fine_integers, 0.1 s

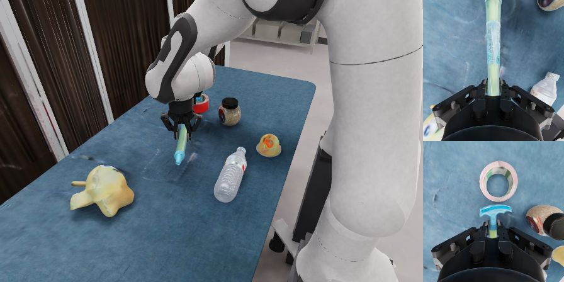R 588 -216 94, 0 -1 -100, -94 -35 0, 18. L 504 7 97, 0 0 -100, -94 -35 0, 27. Camera 118 671 662, 31 -73 -61, -92 -39 0
58764,-21620,9373,25810,-17846,97,1775,50356,730,9685,-25762,17944,-52,2714

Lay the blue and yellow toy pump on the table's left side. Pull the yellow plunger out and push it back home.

58789,-21581,9384,25814,-17838,119,40,50370,764,9684,-25767,17937,-51,0
